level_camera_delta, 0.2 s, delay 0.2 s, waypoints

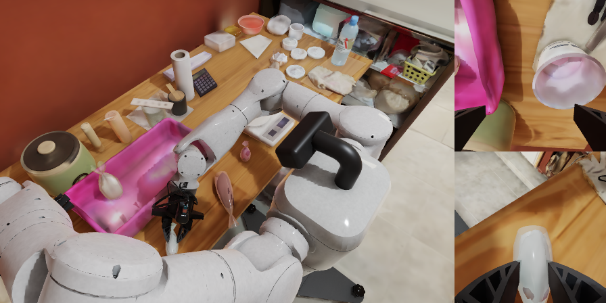R -164 808 268, -23 73 -64, -94 -34 -5, 22. L -454 661 253, -34 91 25, -58 0 -81, 89. Camera 868, 0 81 59, 100 0 0

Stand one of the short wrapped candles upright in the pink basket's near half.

R498497504501501503489 L500500500500500501501
